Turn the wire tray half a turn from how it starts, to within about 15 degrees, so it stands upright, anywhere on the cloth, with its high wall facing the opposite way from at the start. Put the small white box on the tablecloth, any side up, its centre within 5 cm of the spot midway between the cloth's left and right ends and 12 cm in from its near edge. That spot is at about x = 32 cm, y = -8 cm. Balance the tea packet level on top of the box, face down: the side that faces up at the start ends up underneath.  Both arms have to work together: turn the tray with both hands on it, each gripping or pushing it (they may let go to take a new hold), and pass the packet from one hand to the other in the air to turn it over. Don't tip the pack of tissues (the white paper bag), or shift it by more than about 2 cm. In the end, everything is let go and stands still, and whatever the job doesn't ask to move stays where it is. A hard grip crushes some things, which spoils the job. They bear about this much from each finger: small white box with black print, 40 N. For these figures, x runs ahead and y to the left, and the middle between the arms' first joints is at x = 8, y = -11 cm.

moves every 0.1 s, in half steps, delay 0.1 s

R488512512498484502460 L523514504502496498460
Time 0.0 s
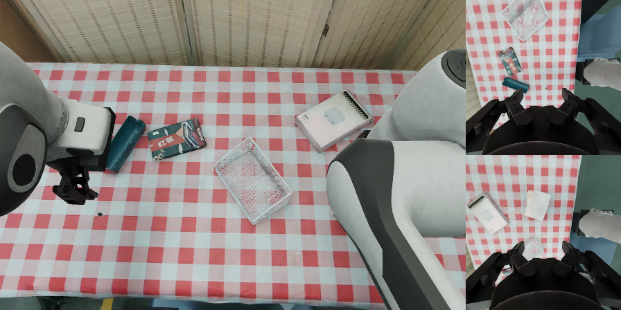C568 R554644291501600496498496400085e554556176 L433641298502600500496501400085e428556179

R476522525496468503460 L546530508501490496460
R466534537493452505460 L571544510501486494460
R457546544489446506476 L587558509501484492475
R456552551487444508492 L593566508499484492490
R457552555485444509500 L593568508499482492500
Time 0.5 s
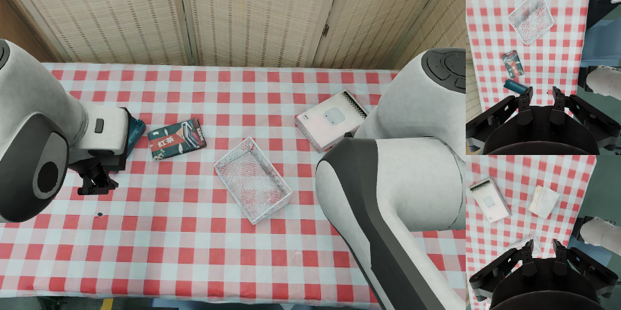C568 R550647294501600497520497402045e555555180 L440644299503600504502503400045e429556180

R457552555485444509500 L591566508498482490500
R457550555485444509500 L591564506498482490500
R457548555487444508500 L590562504498482490500
R457548555487444508500 L591562500498482490500
R457548555487444508500 L593562495498482490500
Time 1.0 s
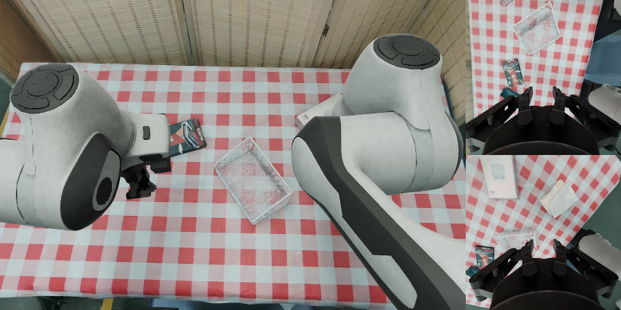C568 R543655302500600491554493416045e557550196 L455653301507600506513505401045e430554185

R455548555487444508500 L592562493498482490500
R455550557487444508500 L590562490498482490500
R455550557487446508500 L589562488499482492500
R458552558487446508500 L589560484499482492500
R458552558487446508500 L590560480498482490500
